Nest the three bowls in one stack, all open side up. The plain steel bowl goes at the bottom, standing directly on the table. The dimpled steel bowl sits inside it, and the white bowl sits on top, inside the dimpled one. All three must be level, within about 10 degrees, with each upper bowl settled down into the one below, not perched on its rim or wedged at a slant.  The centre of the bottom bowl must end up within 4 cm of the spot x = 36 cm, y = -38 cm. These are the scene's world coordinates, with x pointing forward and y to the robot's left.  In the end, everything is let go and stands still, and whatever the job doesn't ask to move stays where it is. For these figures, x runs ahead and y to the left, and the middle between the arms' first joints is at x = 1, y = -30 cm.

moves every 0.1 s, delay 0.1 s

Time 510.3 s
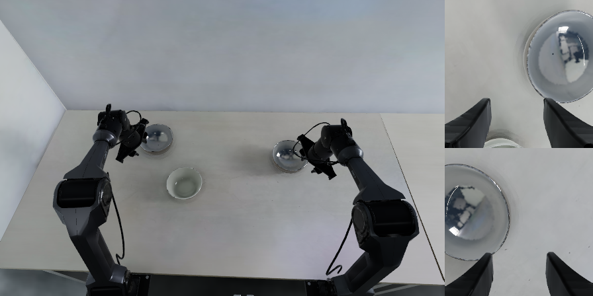C556 R570698367497598518551517416044 L422697385502597525545476586045

R497502506496507502495 L501505510497492496493
R497502506496507502500 L501504511497492496500
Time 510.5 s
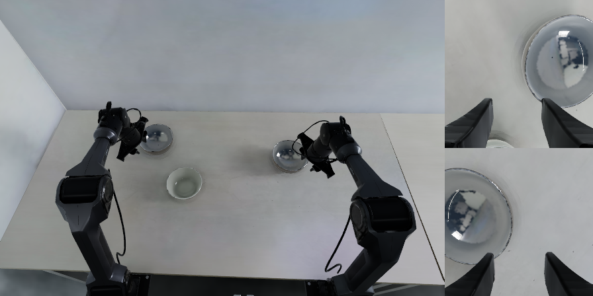C556 R570698369497599517548516414041 L422698387503597524541477588040

R497502505496506501500 L501505510497493497500
R498502504496505501500 L501504508497493497500
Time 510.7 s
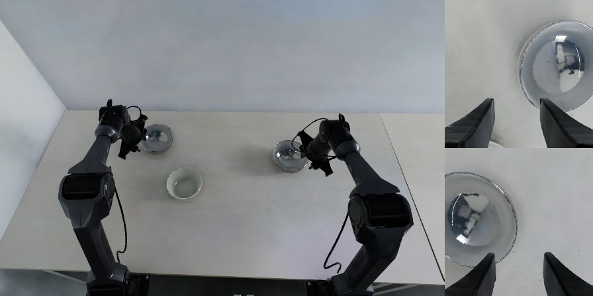C556 R570699370497599516544516412039 L422698389503597524537477590038

R498502504496505501500 L502504507497494497500
R497502504497505501500 L502504507497494497500
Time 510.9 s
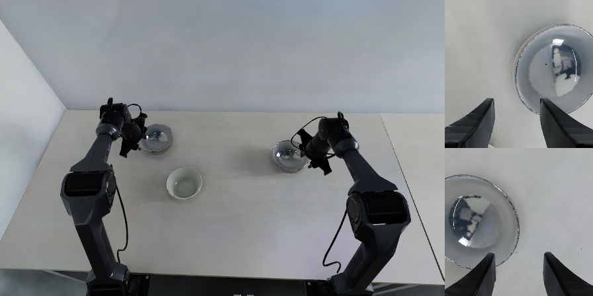C556 R570699371497599515541515410039 L422699391503597523534477591038

R498502503497504501500 L502504506497495497500
R498502501498503501500 L502504504498496498500
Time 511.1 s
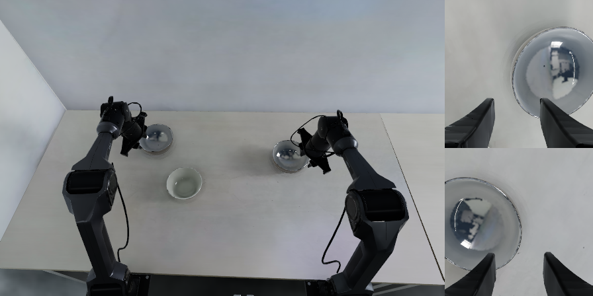C556 R569699372497599514539514409039 L422699392503597522531478593038

R498502499 L502503501498498498500
R498501499 L502503500
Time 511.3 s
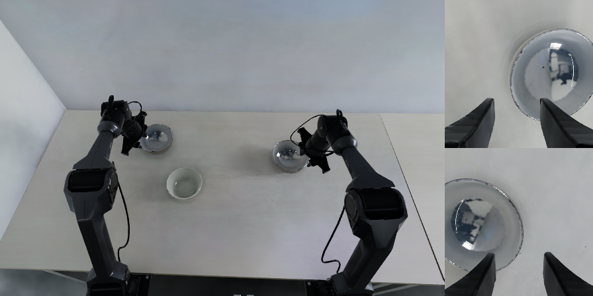C556 R569699373497599513538514408039 L422699393503598522529478593038

R499501498 L502502500
R499501498 L502502499
